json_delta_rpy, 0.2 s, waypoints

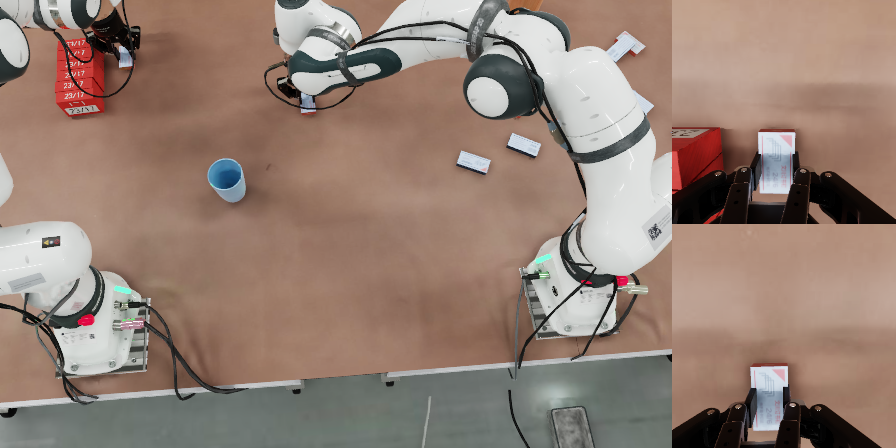R 487 33 22, 1 -1 -100, 5 -100 1, 30. L 662 505 22, -1 0 -100, 5 -100 0, 35. Camera -277 4 1184, 34 -2 -94, -8 -100 -1

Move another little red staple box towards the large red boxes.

{"right": {"position": {"x": -1.1, "y": -1.0, "z": 0.3}, "rotation": {"roll": 0.1, "pitch": 0.4, "yaw": 0.0}, "grip": 0.65}, "left": {"position": {"x": 2.8, "y": 0.7, "z": 0.3}, "rotation": {"roll": 0.0, "pitch": -0.1, "yaw": 0.0}, "grip": 0.56}}
